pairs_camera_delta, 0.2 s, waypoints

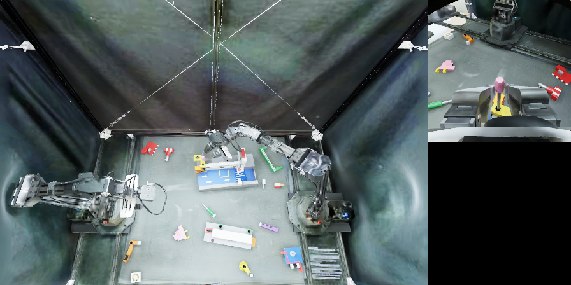R -45 68 1095, -78 57 25, -48 -80 36, 12. L -283 232 952, 27 42 86, 0 -90 44, 29. Camera 1219, 3 -43 -90

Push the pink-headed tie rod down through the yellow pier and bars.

R: position x=-1 y=+5 z=+6 rotation rx=+0.4 ry=+0.0 rz=+0.0 grip=-12 | L: position x=+0 y=+0 z=+0 rotation rx=+0.0 ry=+0.0 rz=+0.1 grip=-1
